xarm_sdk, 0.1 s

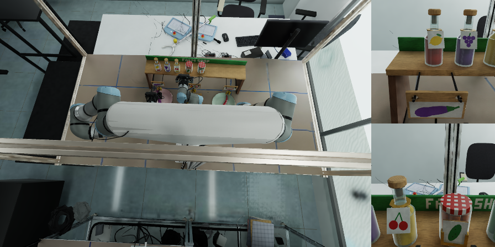R 563 69 317, 91 -4 -42, -4 -100 0, 62. L 447 321 247, 92 -3 -39, -3 -100 1, 62. Camera -233 23 1540, 29 2 -96, 4 -100 -1
right.set_servo_cartesian([563.2, 68.6, 317.2, -179.8, -65.4, -2.5])
right.set_gripper_position(606)
left.set_servo_cartesian([447.1, 321.3, 247.1, 178.9, -66.9, -0.5])
left.set_gripper_position(599)

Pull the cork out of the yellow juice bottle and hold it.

right.set_servo_cartesian([615.3, 145.0, 374.1, -179.9, -65.1, -2.0])
right.set_gripper_position(599)
left.set_servo_cartesian([447.1, 321.3, 247.0, 178.9, -66.9, -0.5])
left.set_gripper_position(600)
